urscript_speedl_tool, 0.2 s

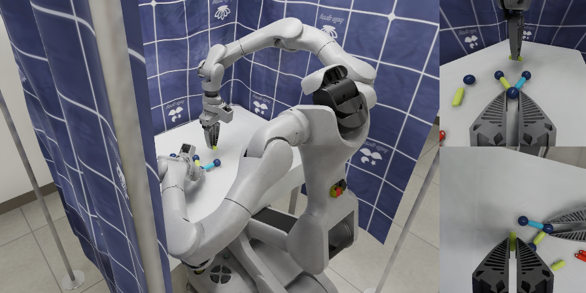R -32 817 1208, 0 100 1, -60 1 -80, 16. L -85 863 1087, 25 62 75, 95 0 -31, 31. Camera 889, 0 56 83, 100 0 0

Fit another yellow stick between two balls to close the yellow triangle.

speedl(in_tool([-0.004, 0.102, 0.000, -0.01, -0.01, -0.60]), a=5) # right
rq_move(254) # right
speedl(in_tool([0.000, 0.000, 0.000, 0.00, 0.00, 0.00]), a=5) # left
rq_move(204) # left
